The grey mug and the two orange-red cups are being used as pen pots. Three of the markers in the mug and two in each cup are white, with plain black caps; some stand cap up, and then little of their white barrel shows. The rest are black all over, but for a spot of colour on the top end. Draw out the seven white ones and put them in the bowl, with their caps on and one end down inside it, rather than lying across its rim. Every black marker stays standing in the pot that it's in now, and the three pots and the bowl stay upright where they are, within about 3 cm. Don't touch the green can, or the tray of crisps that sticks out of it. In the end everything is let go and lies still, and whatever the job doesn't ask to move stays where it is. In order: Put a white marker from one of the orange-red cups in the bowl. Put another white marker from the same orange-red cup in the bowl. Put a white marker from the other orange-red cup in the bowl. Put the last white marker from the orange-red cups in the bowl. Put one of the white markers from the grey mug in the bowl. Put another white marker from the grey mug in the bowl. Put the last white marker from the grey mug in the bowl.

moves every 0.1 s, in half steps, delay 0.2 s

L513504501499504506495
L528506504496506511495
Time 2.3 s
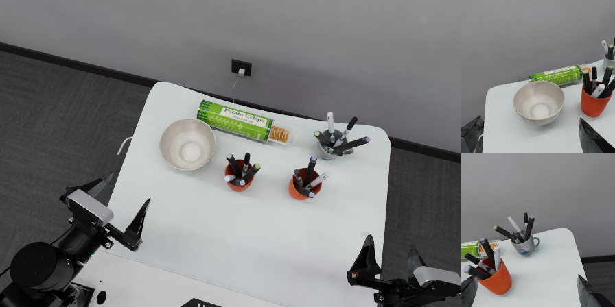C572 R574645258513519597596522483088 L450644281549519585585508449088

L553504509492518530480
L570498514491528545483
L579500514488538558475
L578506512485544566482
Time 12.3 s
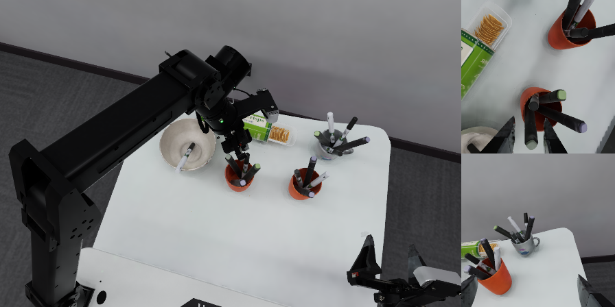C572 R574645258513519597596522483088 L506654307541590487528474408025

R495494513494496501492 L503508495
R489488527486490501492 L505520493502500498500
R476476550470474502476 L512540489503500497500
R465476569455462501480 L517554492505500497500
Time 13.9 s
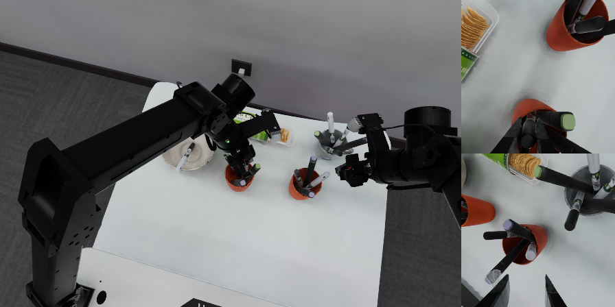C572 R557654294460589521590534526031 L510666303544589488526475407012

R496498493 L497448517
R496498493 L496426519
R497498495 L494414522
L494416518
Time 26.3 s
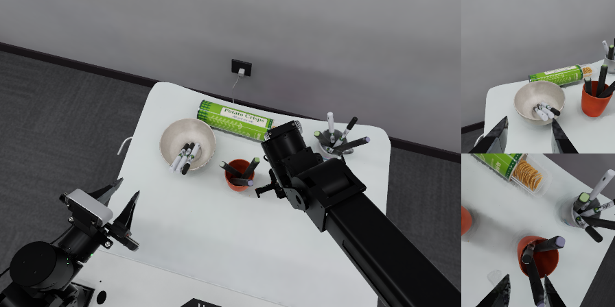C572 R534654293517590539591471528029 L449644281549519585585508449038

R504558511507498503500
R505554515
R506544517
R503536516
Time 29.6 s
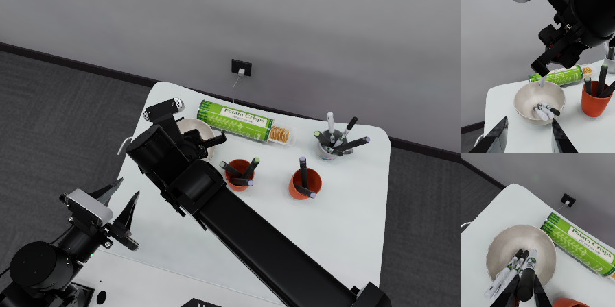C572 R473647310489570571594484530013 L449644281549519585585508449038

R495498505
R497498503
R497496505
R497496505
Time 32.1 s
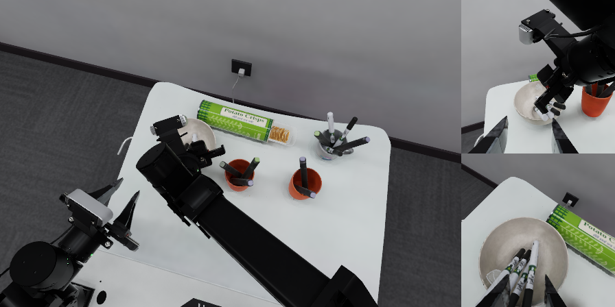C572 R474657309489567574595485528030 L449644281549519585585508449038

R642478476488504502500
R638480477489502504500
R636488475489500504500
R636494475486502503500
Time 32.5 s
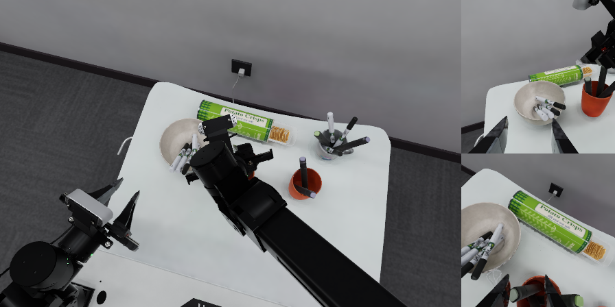C572 R499651305491571570596488525030 L449644281549519585585508449038

R636498475486502503500
R638502475486500503500
R638508477486498501500
R638510477486498501500
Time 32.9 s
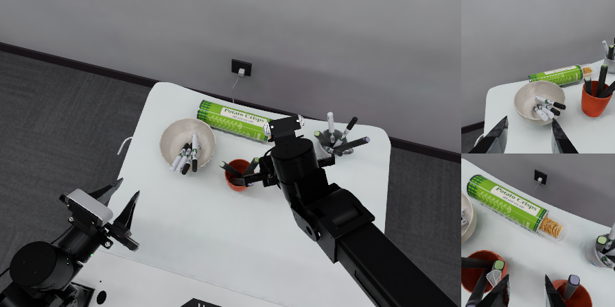C572 R527649301492575566598493521030 L449644281549519585585508449038

R627518481488496502500
R616524486490496502500
R576526492494494501500
R542524497497494503500
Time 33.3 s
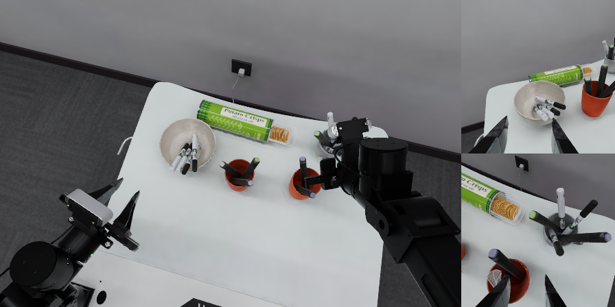C572 R555650299493579561598495517030 L450644281549519585585508449038

R510516500498492502500
R500508500498494502500
R494504499
R495504497
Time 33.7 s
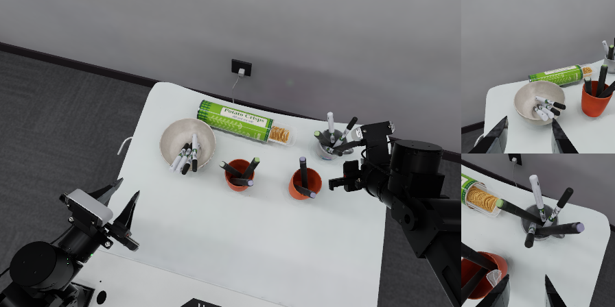C572 R564653299493580559598495518030 L449644281549519585585508449038

R495504497
R495504497
R498502498
hold
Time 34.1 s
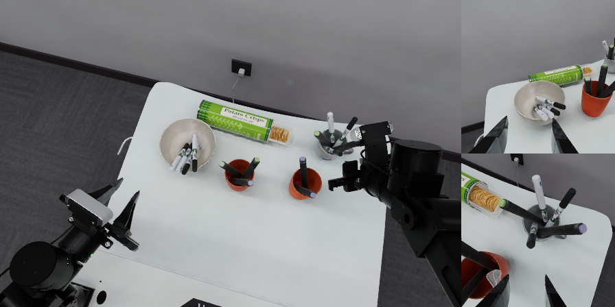C572 R564653299491580559598496520030 L449644281549519585585508449038

hold
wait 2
R498514509
R496526519500502498500
R496544538501502496500
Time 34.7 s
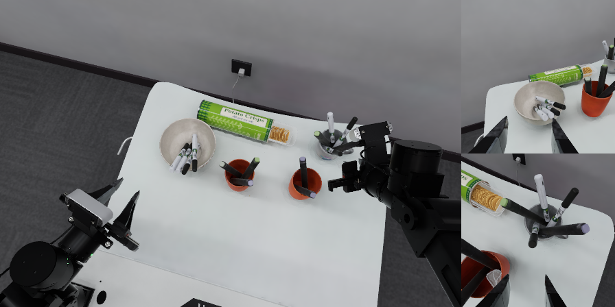C572 R563654298490580559598497521030 L449644281549519585585508449038

R494556550503504493500
R496552548503504497500
R499538541
R499526535506502499500
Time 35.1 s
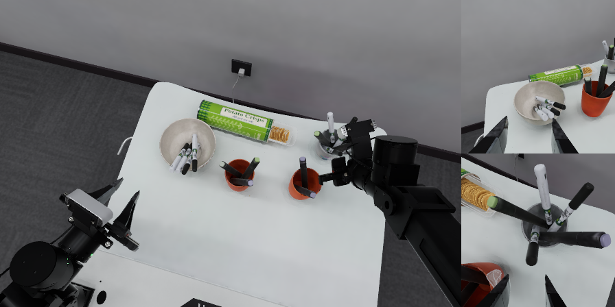C572 R562665304492582557598495521030 L449644281549519585585508449038

R500522531
R500510518504502499477
R500496510504502499477
R501490504502502500489
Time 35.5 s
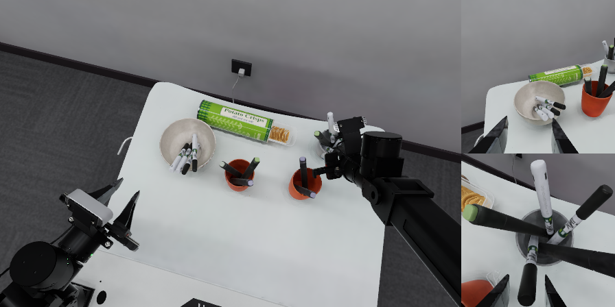C572 R562671309493582557598495520025 L449644281549519585585508449038

R500490502502502500495
R498492502502502500495
R500492502
R501476496
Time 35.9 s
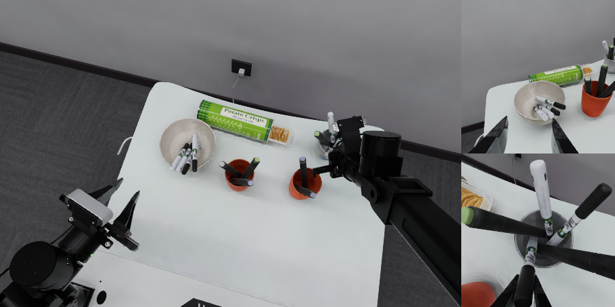C572 R562671309493582557598494520012 L449644281549519585585508449038

R501462487
R502436473
R504420462
R506404460
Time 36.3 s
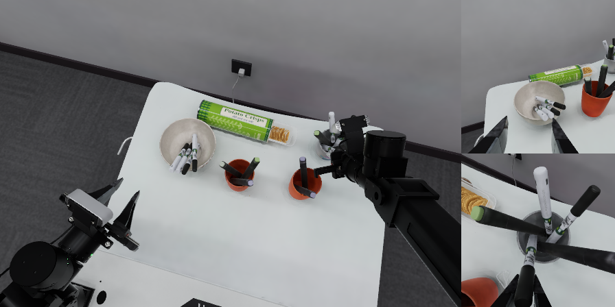C572 R562666308493581558598494520012 L450644281549519585585508449038

R506402462
R507384466
R505370466500500498490
R482386473
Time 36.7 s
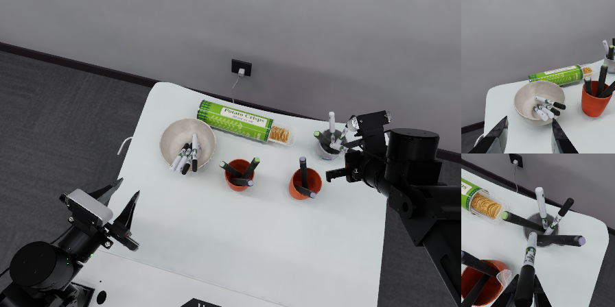C572 R563647301493580559598494520012 L450644281549519585585508449038

R461412480499498496490
R414456492499498496490
R384480500501498496490
R365504510503500497490
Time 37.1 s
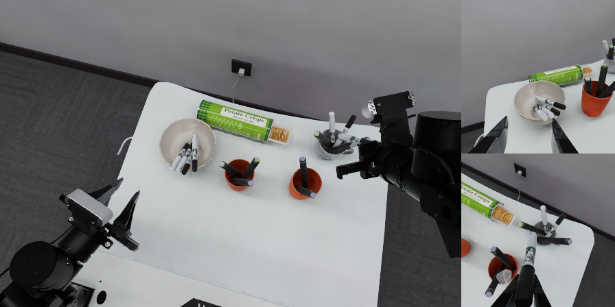C572 R559627298493580560597492521012 L450644281549519585585508449038

R367516518505502495490
R368524524509504496490
R368528526511504496490
R369532528511502496490
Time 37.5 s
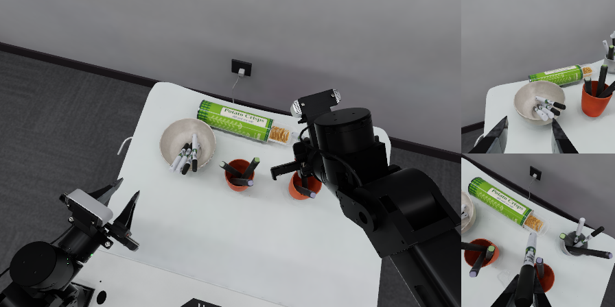C572 R530628299493579561596488526012 L450644281549519585585508449038

R369536528509502496490
R371540527510502498490
R373546527510504498490
R385550524510504498490
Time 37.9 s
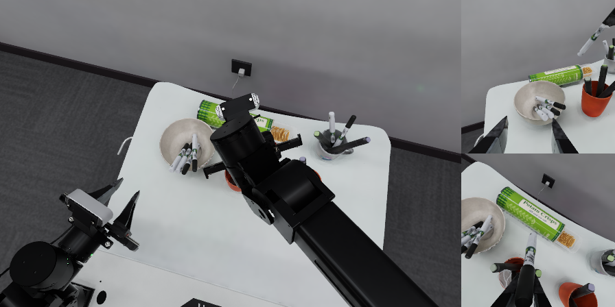C572 R503636303495577563595484528012 L450644281549519585585508449038

R394552522508504498490
R432540518506504499490
R462528512504504501490
R488506511506506501490
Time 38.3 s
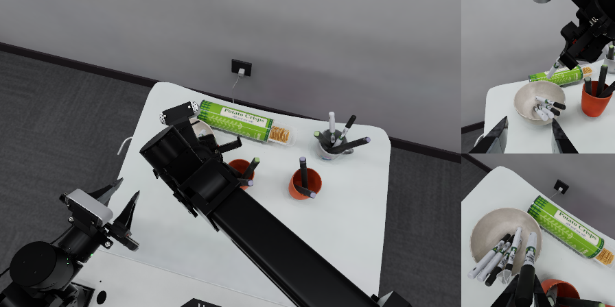C572 R482647306495575565594481529012 L450644281549519585585508449038

R496494509506506501490
R499492504504504501490
R501494504
R503496503
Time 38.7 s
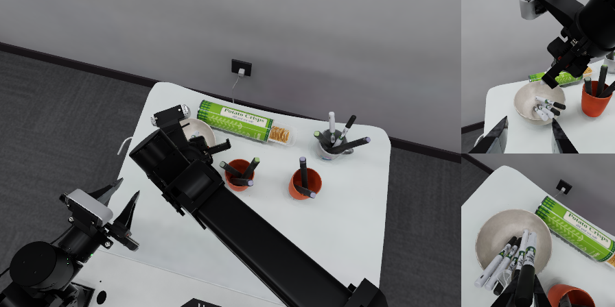C572 R477651308496575566594481528012 L450644281549519585585508449038

R502496502
R502496502
hold
hold
hold
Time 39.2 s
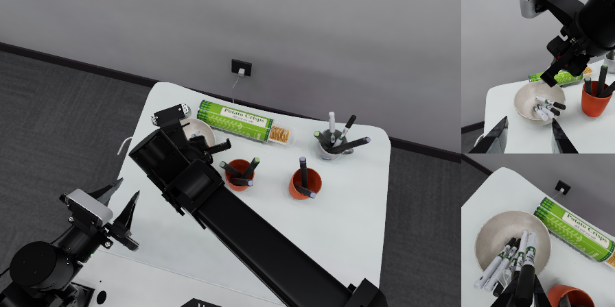C572 R477650308496574567595481526012 L450644281549519585585508449038

hold
R500514500
R500530500
R498554502
R498572502
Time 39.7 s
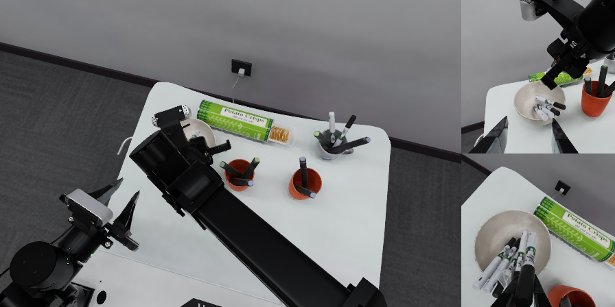C572 R477651308496574567595481526012 L450644281549519585585508449038

R498568502
R499550504
R499520506502500502519
R501506504502500500519
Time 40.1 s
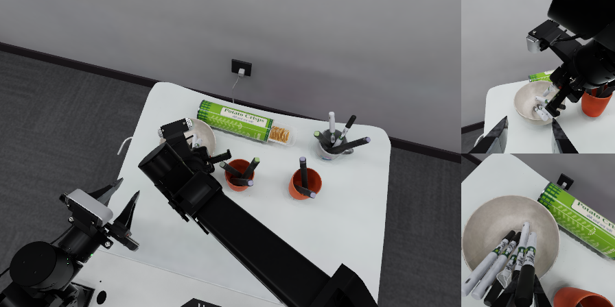C572 R477664307497574567595481526012 L450644281549519585585508449038

R500502502500500498514
R502502502
R501488494
R499476488
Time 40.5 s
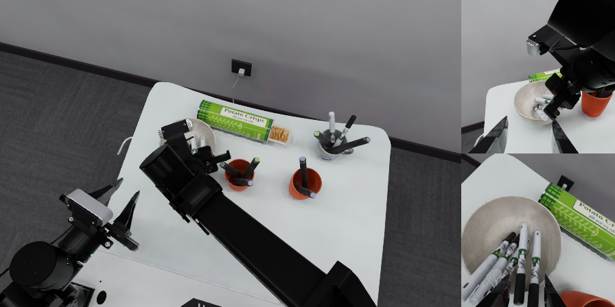C572 R477665308496573568595481526030 L450644281549519585585508449038

R523458491498498500500
R549444500499500504500
R591452513496500509500
R621468521490498510500
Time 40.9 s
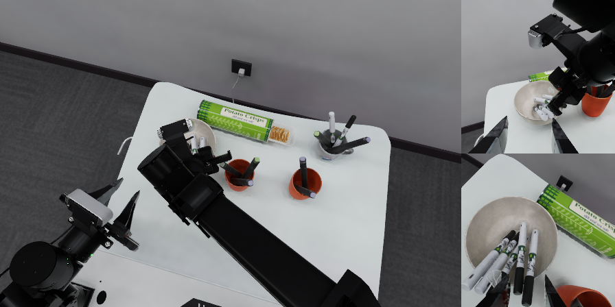C572 R479659306496574567595481526030 L450644281549519585585508449038

R633476529489496515500
R631478530490496519500
R626484526488494521500
R624488527487494523500
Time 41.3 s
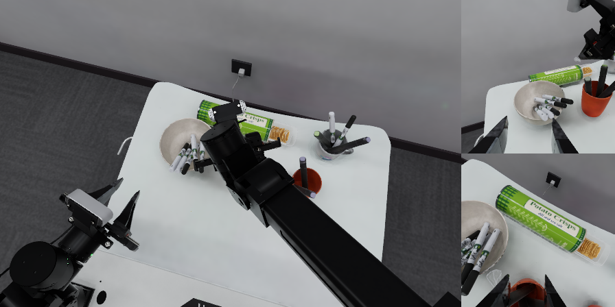C572 R504652311492577564597490524030 L450644281549519585585508449038

R626492526487494523500
R627494522487492523500
R627498520485492524500
R623498523487492523500
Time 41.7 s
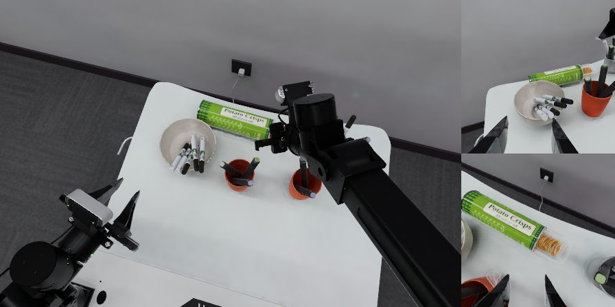C572 R531650318482579558597506522030 L450644281549519585585508449038

R622506525488492521500
R623514521486492519500
R613516521489492517500
R604520519491490516500
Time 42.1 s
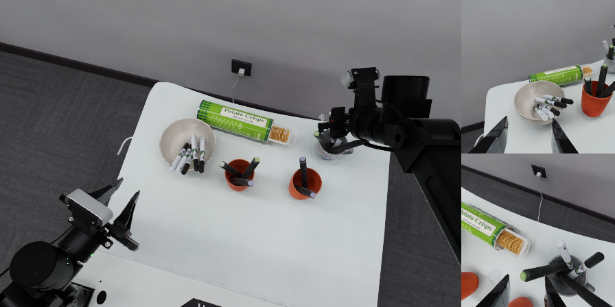C572 R558649324472580553596520520030 L450644281549519585585508449038

R566524511494490511500
R533524503496492509500
R502512502499492506500
R494504499501494506500
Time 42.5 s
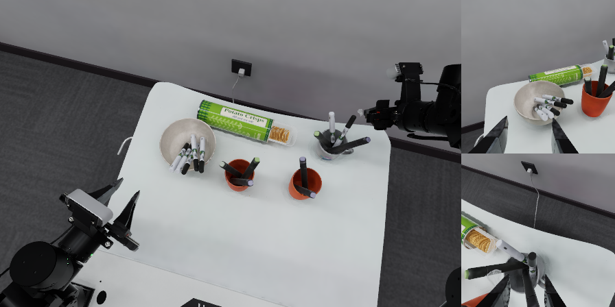C572 R578653328467581549594527519030 L450644281549519585585508449038

R493500497501496504500
R493500497499496504500
R494498499499496504500
R493500497501496504500
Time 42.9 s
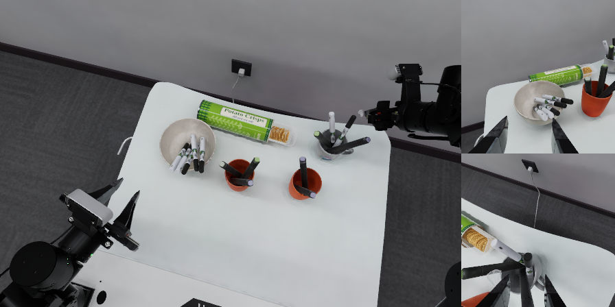C572 R578654328466581549594527520030 L450644281549519585585508449038

R495502497499496504500
hold
hold
hold
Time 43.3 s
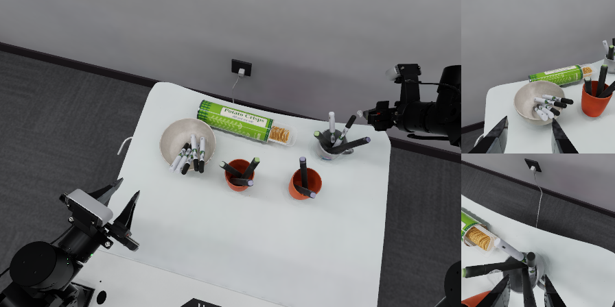C572 R577654328464580548593529522030 L450644281549519585585508449038

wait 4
R495512505
R491524508498500502500
R486546509495500503500
R475562509491500504500
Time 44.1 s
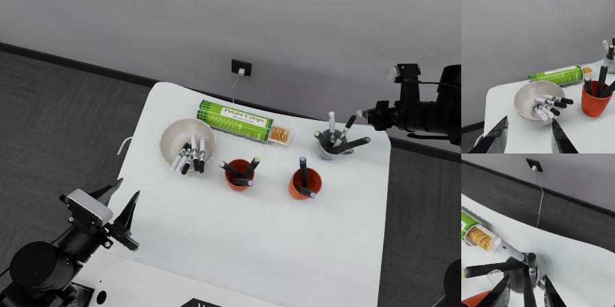C572 R577655329463580547593529522030 L450644281549519585585508449038

R475560507495500503500
R480548504
R489534504
R489530506
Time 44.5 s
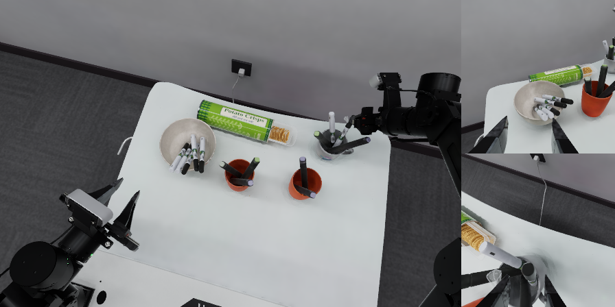C572 R574666329461581543592532522030 L450644281549519585585508449038

R493518504500502498477
R498506502500502498477
R502500502500502498489
R504498501500502498495
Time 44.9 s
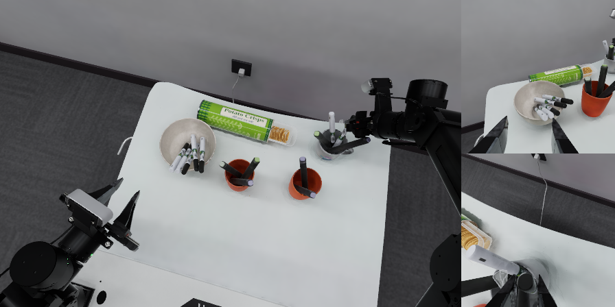C572 R572670330461581544592532522016 L450644281549519585585508449038

R502498502500502498495
R502498502500502498495
R506486507
R509470512
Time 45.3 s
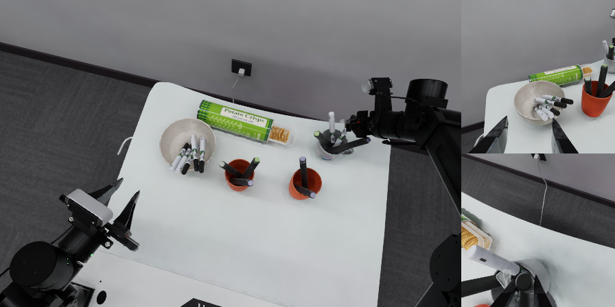C572 R572670330461581544592532522013 L450644281549519585585508449038

R513442524
R516426529
R516412525500502500490
R512410518502500500490
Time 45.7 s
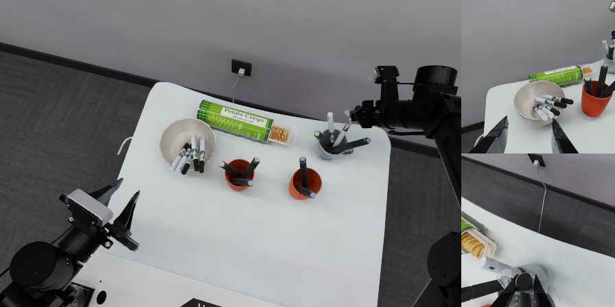C572 R573662334462581545592531522013 L450644281549519585585508449038

R507394513512498499490
R504380509522498499490
R501390506529498500490
R501400504528496498490
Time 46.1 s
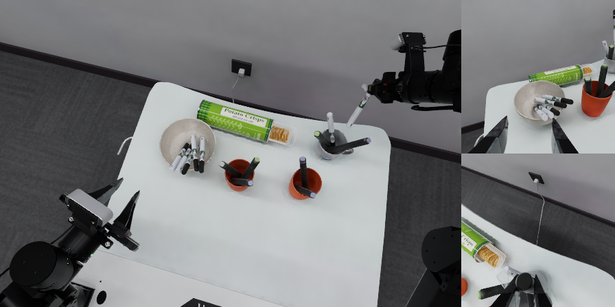C572 R576642340463578550593529524013 L450644281549519585585508449038

R486436493526496499490
R470474476522498497490
R449484464528498496490
R436480460536498494490
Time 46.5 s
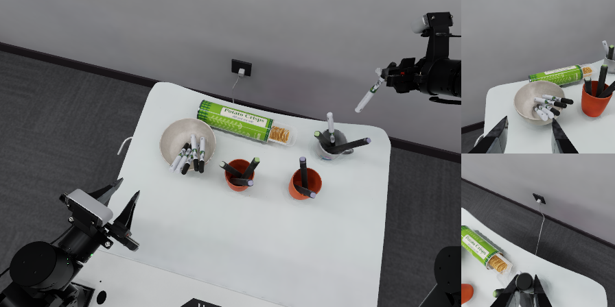C572 R575629338462571560593525529013 L450644281549519585585508449038

R421478453545500492490
R409478448552500493490
R393478447553500491490
R387476448553502491490
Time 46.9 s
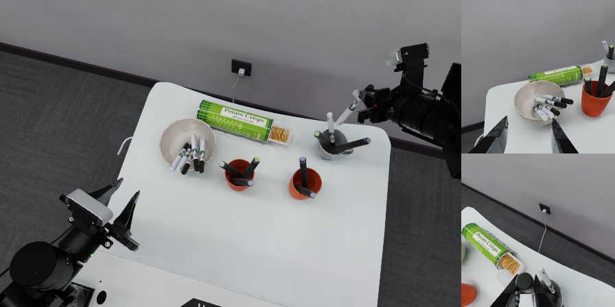C572 R561630326463560571592516535013 L450644281549519585585508449038

R380478454549502490490
R379480458545504489490
R376484465539504490490
R377488469534504489490
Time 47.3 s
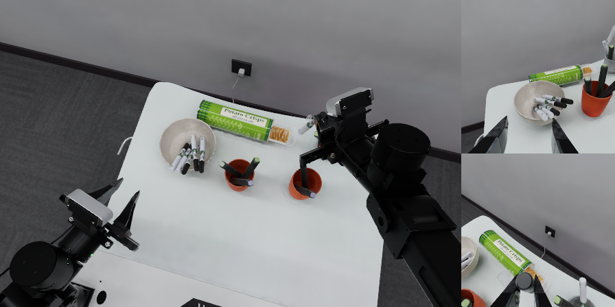C572 R537630313464541584591498540013 L450644281549519585585508449038

R375492479528504488490
R372502486522504487490
R373506498516504488490
R371506507512504491490
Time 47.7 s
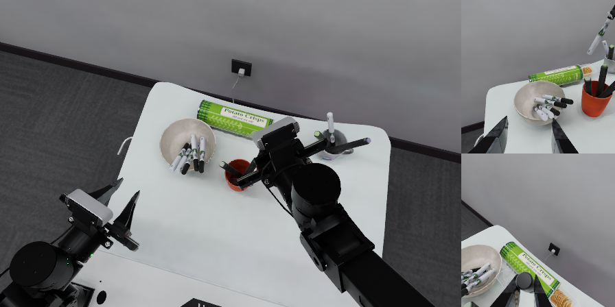C572 R510632306464529589589483542013 L450644281549519585585508449038

R373514517509504492490
R374522523505504493490
R392536529503504495490
R404546530
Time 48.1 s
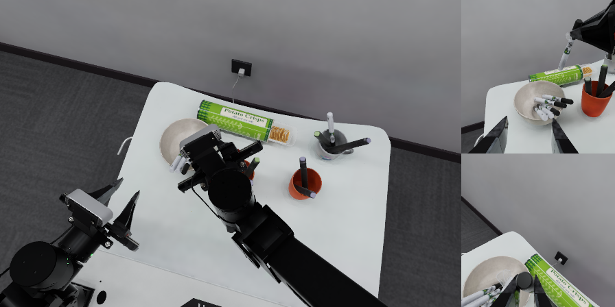C572 R486635307465527589587475542013 L450644281549519585585508449038

R441544523
R470530511
R491506506505506503490
R499490504505506505490
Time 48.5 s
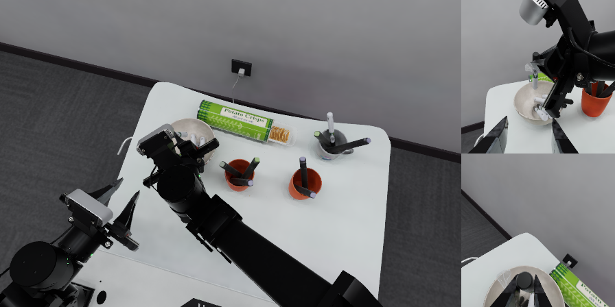C572 R466647312465530589586471543013 L450644281549519585585508449038

R500484502505504505490
R500484502505504505490
R500486502505504505490
R500488502503504505490
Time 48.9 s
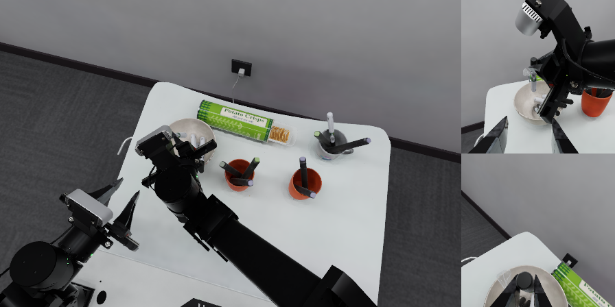C572 R465648312466529590586471542013 L450644281549519585585508449039

R500492502
R500494500
R500496500
hold
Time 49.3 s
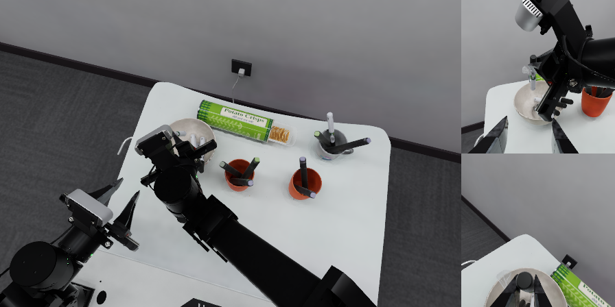C572 R465647312467527590587472540013 L450644281549519585585508449039

hold
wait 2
R500516500
R500532500
R502564500
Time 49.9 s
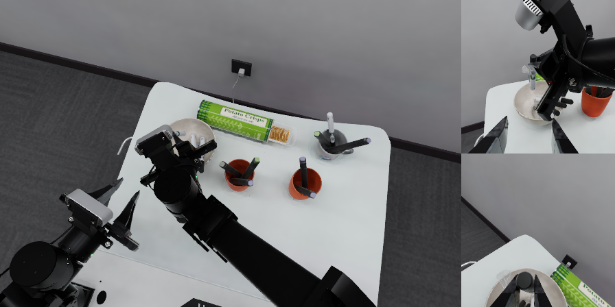C572 R465647312467527591587472540013 L450644281549519585585508449039

R502584500
R504572499
R504552501
R503522503502498500518
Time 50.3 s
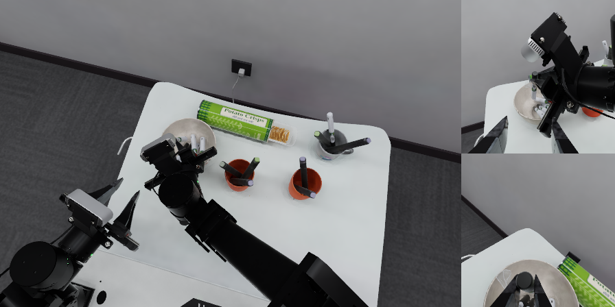C572 R465657312467527591587472540013 L450644281549519585585508449039

R502510502500498498518
R502504500500498498514
R502506500
R499488494
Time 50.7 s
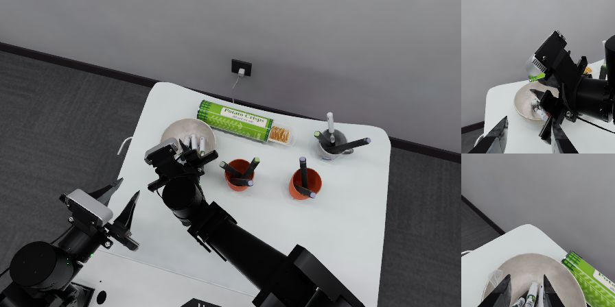C572 R465661312467526591588473540029 L450644281549519585585508449039

R496472489
R523460493495500497500
R551458499491502494500
R597476516478504492500
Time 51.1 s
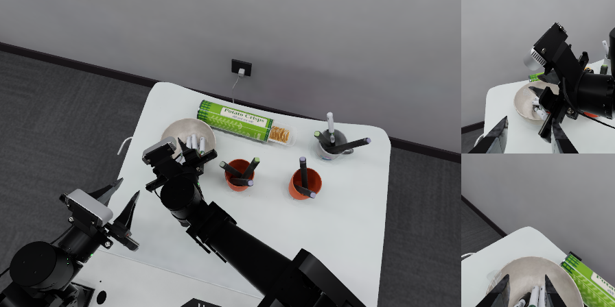C572 R465657311467526591587473540030 L450644281549519585585508449039

R631492528469506490500
R647510530461508488500
R647518526454508487500
R643524521448508486500
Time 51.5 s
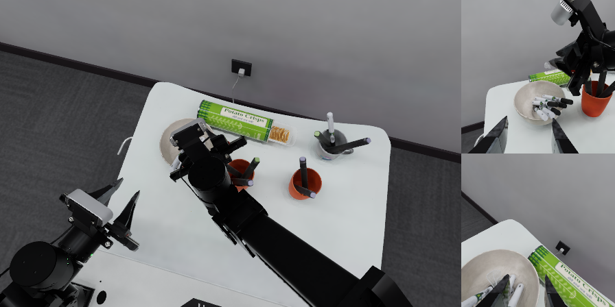C572 R484650316472538588589475539030 L450644281549519585585508449039

R645524520446510485500
R647524518446510485500
R646526516446508485500
R646528514448506486500
